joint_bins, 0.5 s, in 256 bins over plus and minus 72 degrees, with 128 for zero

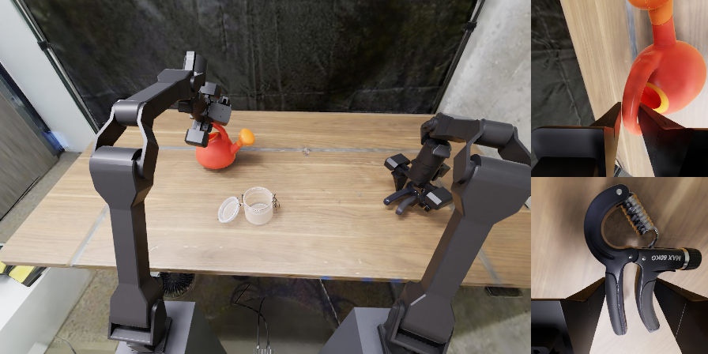R joints -20 119 89 -60 0 44, 364 -382 39, 0 1 -100, -90 -44 0, 49. L joints -5 121 109 -43 -1 97, 544 208 159, 58 -3 -82, -80 19 -57, 14. Camera -117 11 612, 69 3 -72, 3 -100 0

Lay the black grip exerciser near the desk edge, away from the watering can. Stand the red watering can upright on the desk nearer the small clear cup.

105 162 182 108 128 128 15 139 121 114 136 127 126 0
